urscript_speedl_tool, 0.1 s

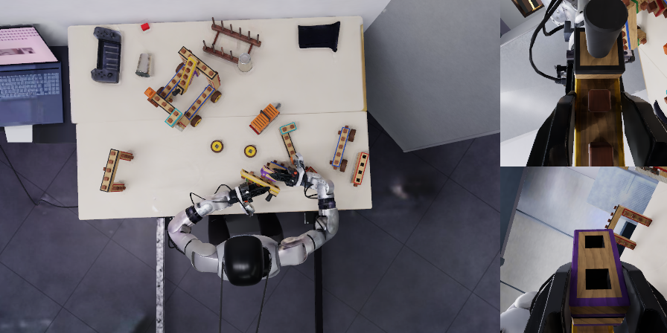R 78 1328 36, -96 -24 18, -15 90 41, 31. L 60 1344 -12, 95 4 30, -16 90 40, 31. Camera 1505, 0 100 5, 100 0 0

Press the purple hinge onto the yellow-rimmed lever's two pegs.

speedl(in_tool([0.000, 0.000, 0.000, 0.00, 0.00, 0.00]), a=5) # right
rq_move(255) # right
speedl(in_tool([0.000, 0.000, 0.000, 0.00, 0.00, 0.00]), a=5) # left
rq_move(255) # left
